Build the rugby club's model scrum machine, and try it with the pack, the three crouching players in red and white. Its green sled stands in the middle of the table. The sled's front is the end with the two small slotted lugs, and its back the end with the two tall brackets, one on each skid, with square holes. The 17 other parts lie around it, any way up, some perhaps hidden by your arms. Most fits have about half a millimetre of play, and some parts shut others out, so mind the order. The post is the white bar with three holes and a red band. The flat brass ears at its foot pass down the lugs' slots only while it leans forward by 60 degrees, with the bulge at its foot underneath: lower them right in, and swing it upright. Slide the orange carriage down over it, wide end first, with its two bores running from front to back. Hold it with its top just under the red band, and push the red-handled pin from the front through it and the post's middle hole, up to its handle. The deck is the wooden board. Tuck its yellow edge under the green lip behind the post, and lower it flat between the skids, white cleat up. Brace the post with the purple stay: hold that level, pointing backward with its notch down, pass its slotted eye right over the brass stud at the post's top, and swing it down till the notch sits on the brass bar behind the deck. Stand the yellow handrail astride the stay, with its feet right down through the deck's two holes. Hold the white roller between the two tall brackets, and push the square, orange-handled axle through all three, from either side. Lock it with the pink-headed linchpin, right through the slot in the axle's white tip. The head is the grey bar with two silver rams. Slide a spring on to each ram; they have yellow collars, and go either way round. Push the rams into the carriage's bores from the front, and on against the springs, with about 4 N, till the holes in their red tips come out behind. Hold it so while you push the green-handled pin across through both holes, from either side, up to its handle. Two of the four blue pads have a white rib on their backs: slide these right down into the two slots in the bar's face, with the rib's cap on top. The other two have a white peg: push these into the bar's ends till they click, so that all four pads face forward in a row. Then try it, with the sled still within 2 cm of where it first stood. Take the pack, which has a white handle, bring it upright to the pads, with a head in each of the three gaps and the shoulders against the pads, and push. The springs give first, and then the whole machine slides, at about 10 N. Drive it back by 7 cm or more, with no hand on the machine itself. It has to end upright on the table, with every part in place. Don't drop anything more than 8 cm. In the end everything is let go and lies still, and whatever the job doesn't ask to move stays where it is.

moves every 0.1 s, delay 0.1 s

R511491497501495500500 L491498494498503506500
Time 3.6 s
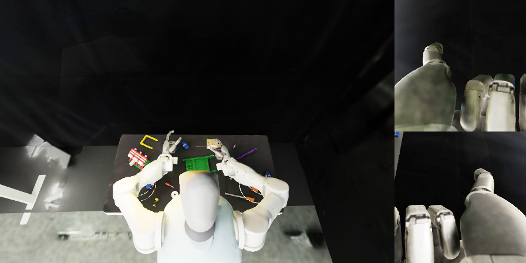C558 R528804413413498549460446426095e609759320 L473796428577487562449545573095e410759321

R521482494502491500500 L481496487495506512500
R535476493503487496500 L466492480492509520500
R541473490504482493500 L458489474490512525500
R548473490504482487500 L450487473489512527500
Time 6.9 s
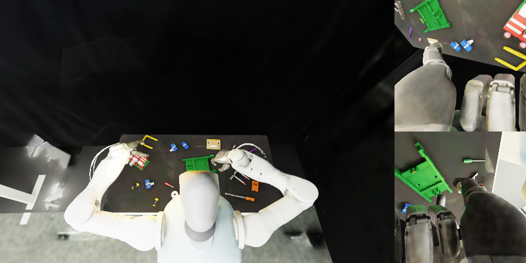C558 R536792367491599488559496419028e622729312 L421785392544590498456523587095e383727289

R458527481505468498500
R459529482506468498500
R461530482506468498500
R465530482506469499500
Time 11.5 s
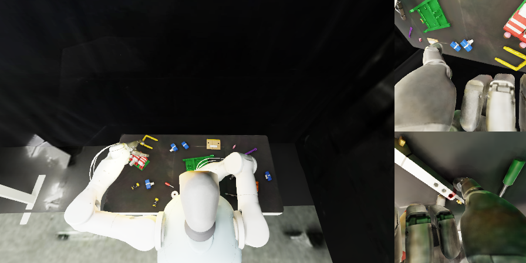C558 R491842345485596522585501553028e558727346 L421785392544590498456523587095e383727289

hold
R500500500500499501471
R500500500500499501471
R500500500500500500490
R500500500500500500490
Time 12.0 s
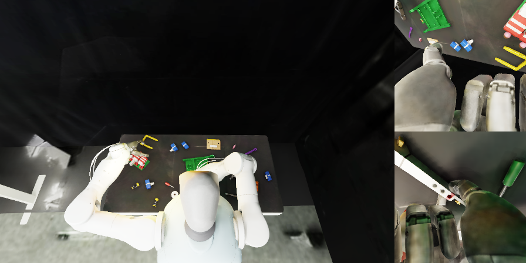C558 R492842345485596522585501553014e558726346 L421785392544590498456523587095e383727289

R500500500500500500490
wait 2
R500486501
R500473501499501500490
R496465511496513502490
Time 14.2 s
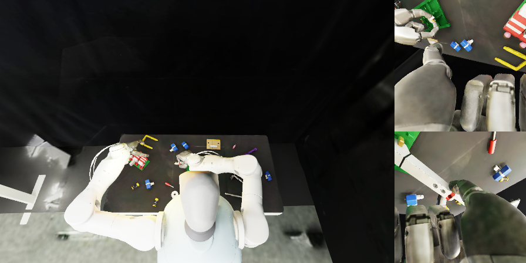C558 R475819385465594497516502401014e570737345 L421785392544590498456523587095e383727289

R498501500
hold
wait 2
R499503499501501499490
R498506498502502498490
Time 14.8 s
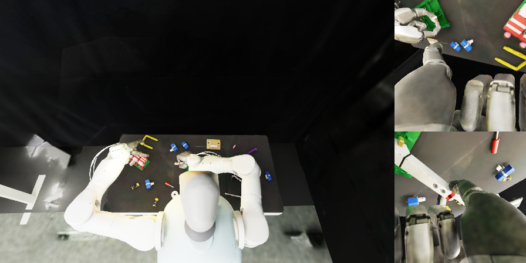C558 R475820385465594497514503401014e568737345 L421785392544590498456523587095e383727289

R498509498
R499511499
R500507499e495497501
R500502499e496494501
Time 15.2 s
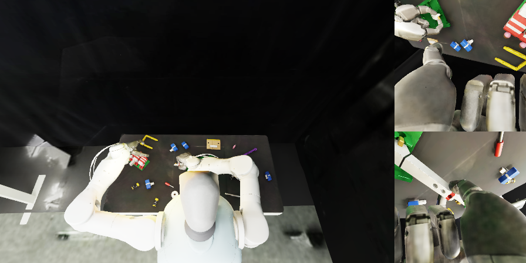C558 R474824385466594499513504401014e566739345 L421785392544590498456523587095e383727289

hold
hold
R500503500
R501507500
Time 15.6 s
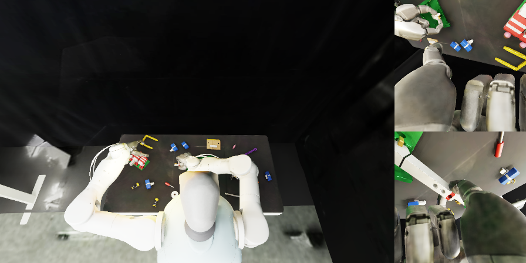C558 R474824385466594499513504401013e565738345 L421785392544590498456523587095e383727289

R500507500
R500507500
R500504500
hold
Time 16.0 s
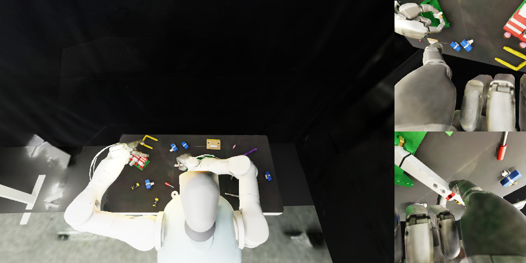C558 R474827385466594499513504401013e565739345 L421785392544590498456523587095e383727289

hold
hold
R505495501498500510490
R509490501497500519490
R513489503497500521490
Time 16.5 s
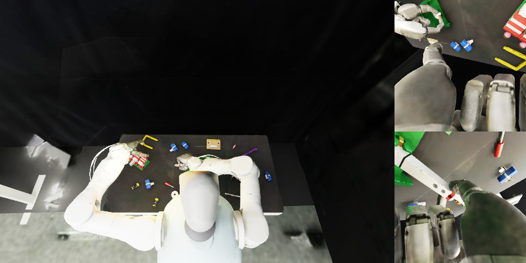C558 R475825385457590498513503401013e569741344 L421785392544590498456523587095e383727289

R513489503497500522490
R514491503497501522490
R515492503497501520490
R514494502497500519490
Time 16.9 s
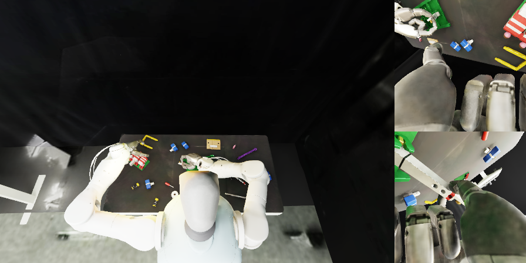C558 R481821385430571494512503401013e583748340 L421785392544590498456523587095e383727289

R513495502497500518490
R513496503497501517490
R513497502497500516490
R513498502497500516490
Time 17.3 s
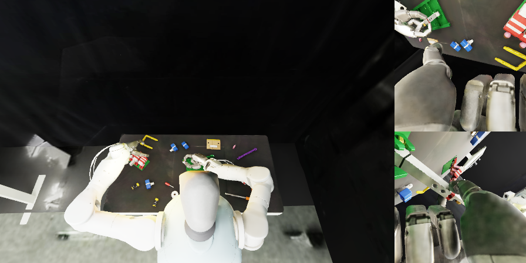C558 R486819386413549491511502401013e589756335 L421785392544590498456523587095e383727289

R512498502498500516490
R512499502498501515490
R512500503497501515490
R509500502498500511490
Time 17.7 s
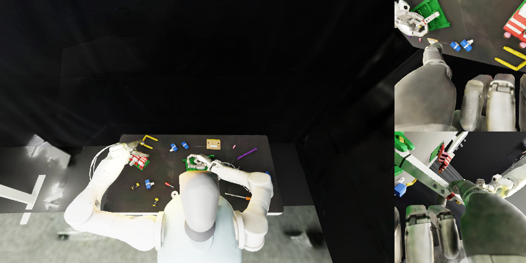C558 R491819387404527490511501401013e591764330 L421785392544590498456523587095e383727289

R505500501499500508490
R503500501500500504490
Re501506496
Re501504496
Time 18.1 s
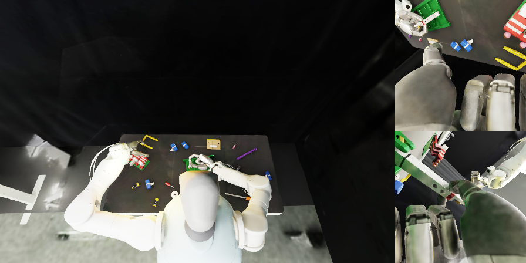C558 R493819387402518490511501401013e590768328 L421785392544590498456523587095e383727289

hold
R500499500500500500515
R500499500500500500515
R500500501500500500509
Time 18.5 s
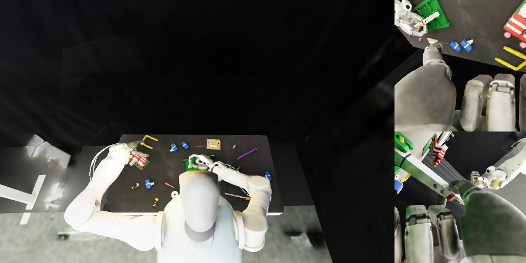C558 R493819387402518490511501401014e590769327 L421785392544590498456523587095e383727289

hold
hold
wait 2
R507496501
R515492501
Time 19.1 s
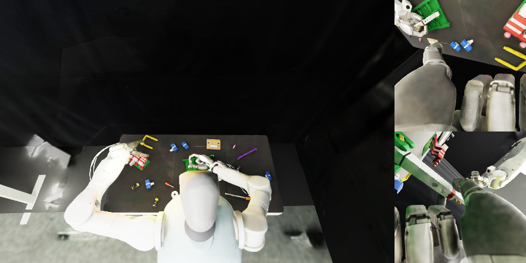C558 R493818387402518489511501401022e591769327 L421785392544590498456523587095e383727289

R518492503
R517492503e513500491
R509495502e508503493
R503501500
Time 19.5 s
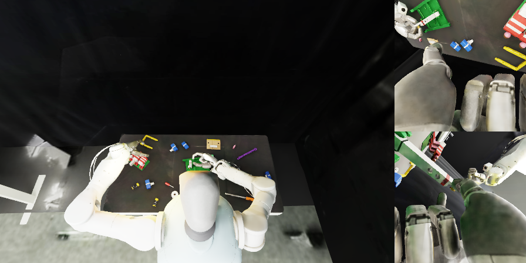C558 R500815388402518489511501401022e596767325 L421785392544590498456523587095e383727289

hold
hold
R516495496500502497540
R531490491499503493540
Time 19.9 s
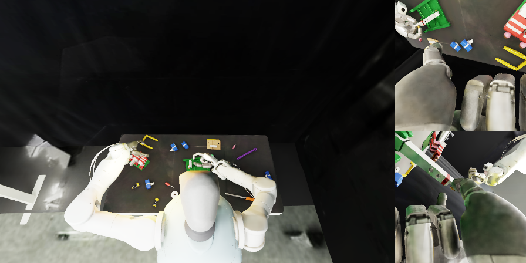C558 R501814387402518490511501401033e598766323 L421785392544590498456523587095e383727289

R551491488500505489532
R563492482500505487518
R567497483500506486507
R565499482500506486500
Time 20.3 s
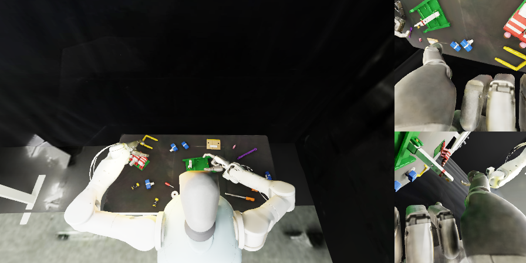C558 R523811380406534495504499400075e616755313 L421785392544590498456523587095e383727289

R559503483500505487500
R554505485500505488500
R553508485499505488500
R552510485499505489500
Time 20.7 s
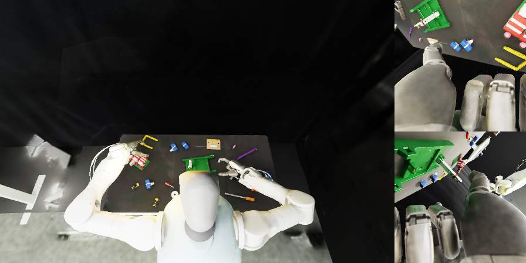C558 R547813372414552502497498400076e627744298 L421785392544590498456523587095e383727289

R555513484500505488500
R560516482500505487500
R560519482499505487500
R559522482499505487500
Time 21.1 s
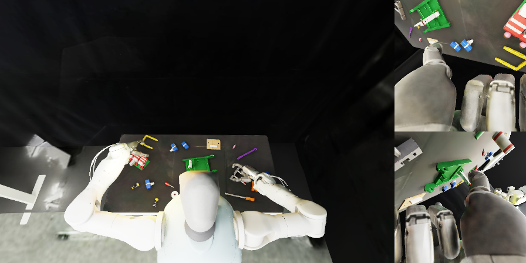C558 R568818366424565507490499400076e631738286 L421785392544590498456523587095e383727289

R549519484500504490500
R540516487500503492500
R534515490500503493500
R531514491500503494500
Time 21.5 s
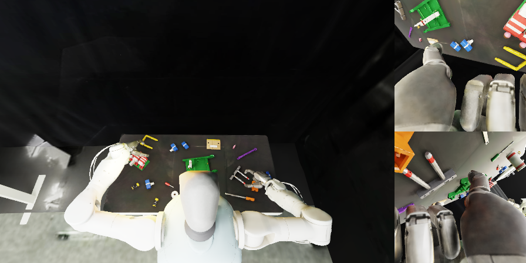C558 R592827358437577510484500401076e633734278 L421785392544590498456523587095e383727289

R529513491500502494500
R529512490500502494500
R530511490499502494500
R531511491499502493500
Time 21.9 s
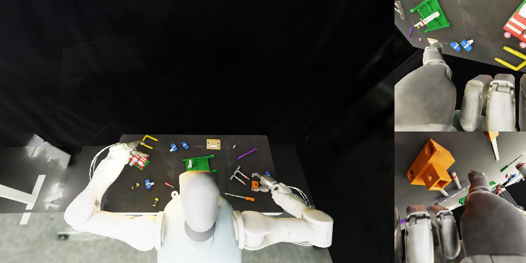C558 R605832354445583512480501402076e633733276 L421785392544590498456523587095e383727289

R523502493500502495500
R517494495500501497500
R509495498
R503499500
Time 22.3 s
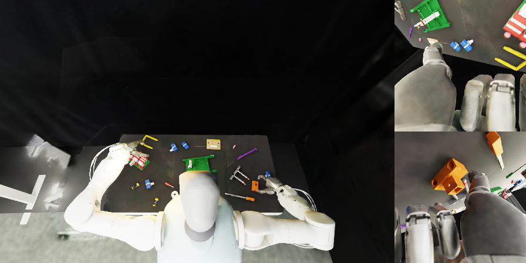C558 R613833351451586513478502402076e633732274 L421785392544590498456523587095e383727289

hold
hold
hold
R496509500
R493519500500501501500
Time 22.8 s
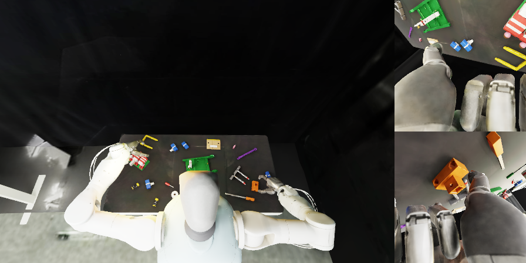C558 R614834351451586513478502402076e633732274 L421785392544590498456523587095e383727289

R494519500
R497515500
R498511500
R498509500
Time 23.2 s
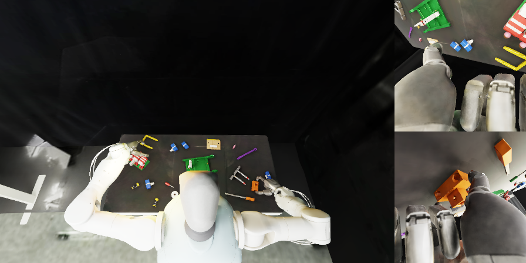C558 R612841351450586513478502403076e633736279 L421785392544590498456523587095e383727289

R499505501
hold
hold
hold
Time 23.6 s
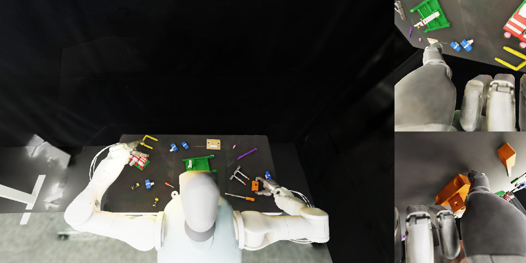C558 R611842351450586513478502403076e632737281 L421785392544590498456523587095e383727289

R500500500500500500460 L506507494502505502460
R500500500500500500460 L512513487504510503460
R500500500500500500460 L520525479506516502460
R500500500500500500460 L526534474507520502475
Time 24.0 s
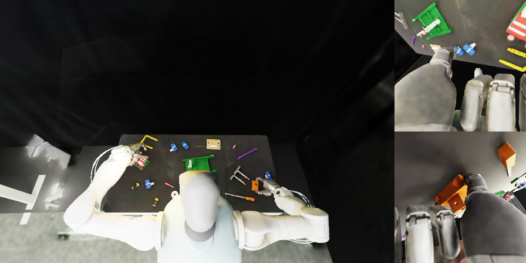C558 R611842351450586513478502403062e632736280 L424789388541591498466518592045e383728287

R499487500500500500460 L528542470507523502492
R497473501 L530546469508524501500
R480464507500500501490 L530550469507524499500
R461460512500499503490 L530552469505524498500
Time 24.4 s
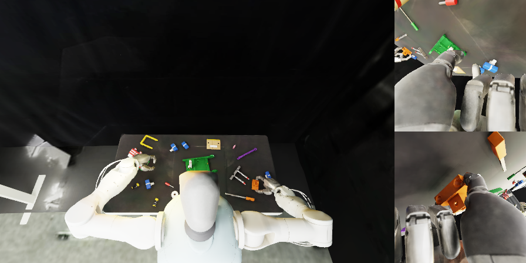C558 R608835352450586512478501402062e633734276 L437808375538592495499506600026e383731286

R449462517500497504490 L528552469504523499500
R442466519499497504490 L527551471503522499500
R437469520499496503490 L523542475502518499500
R437473520499495503490 L519531480501514500500
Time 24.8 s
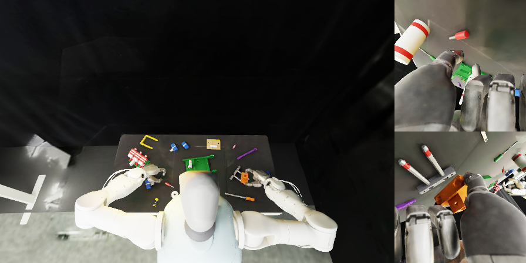C558 R586819359445583510482499402062e633732274 L448829363538592488532499595026e385734296

R439476518500495503490 L511513487501509501500
R444480517500495502490 L505497493500505500500
R452484515499495501490 L501496497
R459486512499496500490
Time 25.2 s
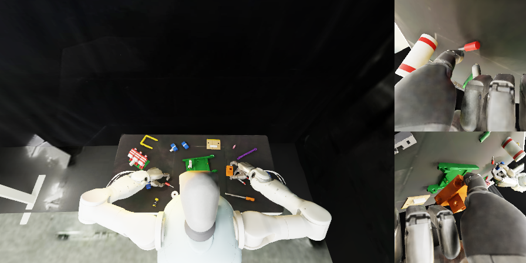C558 R561810367441581505489497401062e632736284 L452833358536592485543498590026e387736299

R463488511500496500490
R465490511500496500490
R463490511500496499490
R462490511501496499490
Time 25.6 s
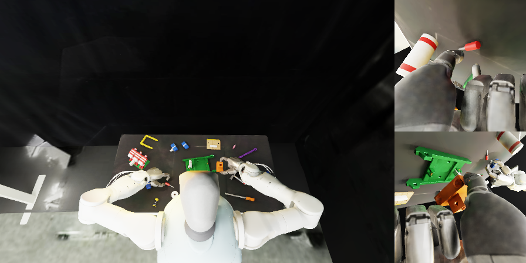C558 R545805373442581501494497400062e629739296 L452833358536592485543498590026e387736299

R453489514501495499490
R445488517501493498490
R438489518502492497490
R434491520502492497490
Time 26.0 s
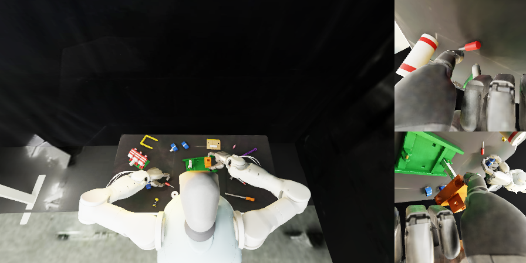C558 R524800380444583497502498400062e620743312 L452833358536592485543498590026e387736299

R440498517502492497490
R448504514503493496490
R468510508502496497490
R483513503501498499490
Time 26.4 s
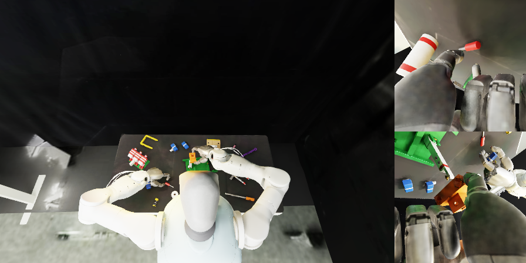C558 R502801387449586495512501401062e604746329 L452833358536592485543498590026e387736299

R494509501
R498502500e498496503
Re499495502
hold
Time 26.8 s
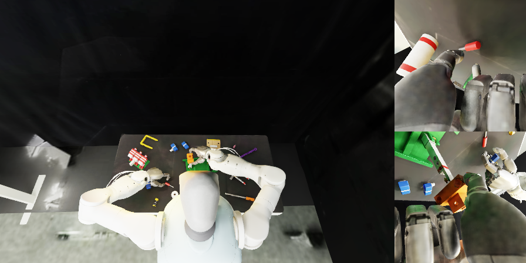C558 R499804388449586495514502401062e601746332 L452833358536592485543498590026e387736300

hold
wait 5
L502512500
L504524500
L504522500
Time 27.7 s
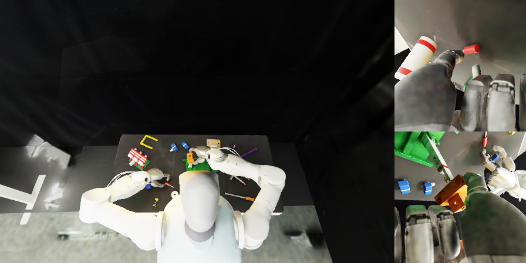C558 R499803388449586495514502401062e601746332 L452837358536592485543498590026e388737301

L503515500
L501507500
hold
hold
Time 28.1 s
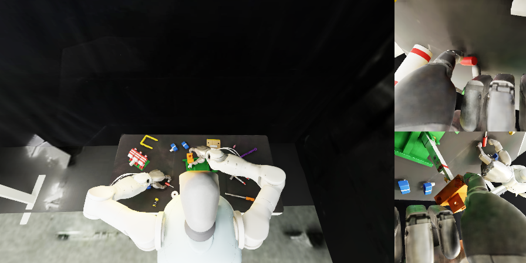C558 R499803388449586495514502401062e601746332 L453842358536592484544498590026e390740305

hold
L500500501501500500493
L500501501501500501493
hold
L500501500
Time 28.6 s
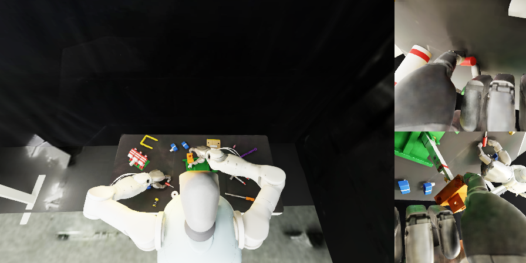C558 R499803388449586495514502401062e601746332 L453842358535592485543498590021e390740305

L500501500
L500502500
L500502500
L501502500
hold
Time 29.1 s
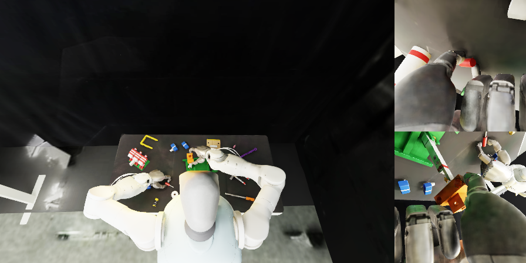C558 R499803388449586495514502401062e601746332 L453843358535592485543498590021e390740305

L500500500
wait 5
L500501500
hold
L500500500
hold
L499499500
L499499499
hold
hold
hold
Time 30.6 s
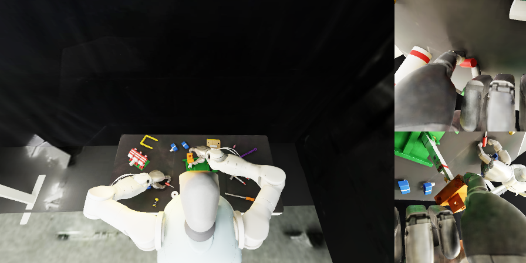C558 R499803388449586495514502401062e601746332 L453843358535592485543498590021e390740305

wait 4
L500499500500500500480
L500499500500500500480
L500500500500500500492
L500500500500500500492
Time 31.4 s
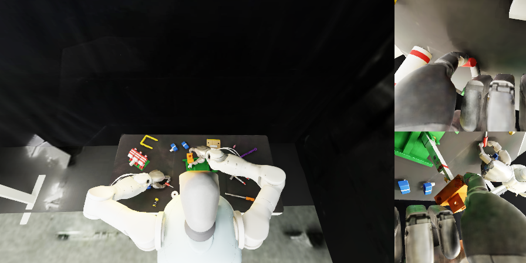C558 R499803388449586495514502401062e601746332 L453843358535592485543498590012e390739304

L500500500500500500492
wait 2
L500488501
L500476501
L510469511501495498492
L520466520501491496492
L526471530501485495492
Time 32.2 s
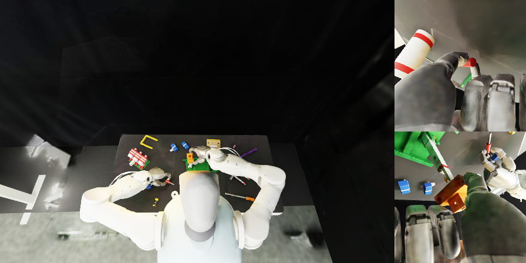C558 R499803388449586495514502401062e601746332 L456832361537592487539497592012e388736302

L530477538500480493492
L524483539499477493492
L514487538498475494492
L511492529497479496492
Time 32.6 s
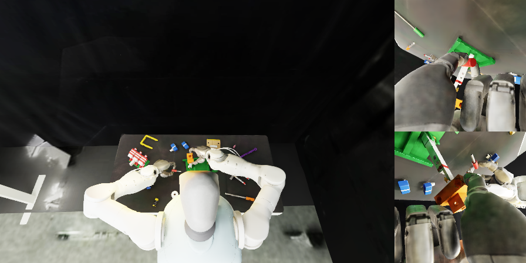C558 R499803388449586495514502401062e601746332 L466823377548588501507495600012e390737306

L510496521497484498492
L512498513498491499492
L515499506500497499492
L509500502
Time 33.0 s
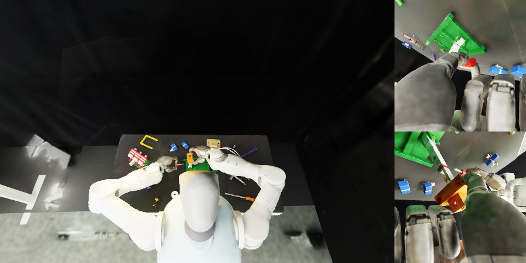C558 R499803388449586495514502401062e601746332 L472821385549587508487499599012e393738311

L502500500
hold
hold
R500505499
R499509499
